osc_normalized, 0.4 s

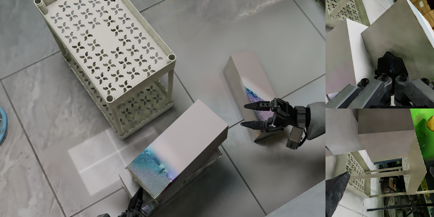R 302 -279 222, 55 83 -9, 14 2 99, 101. L 267 33 213, 64 -70 -32, -26 -59 77, 0. Camera 118 57 1185, 29 -17 -94, -50 -87 0

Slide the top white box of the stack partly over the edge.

[-0.062, 0.014, -0.014, 0.013, -0.111, 0.026, -1.00, 0.011, -0.053, 0.001, 0.000, 0.000, 0.000, 1.00]
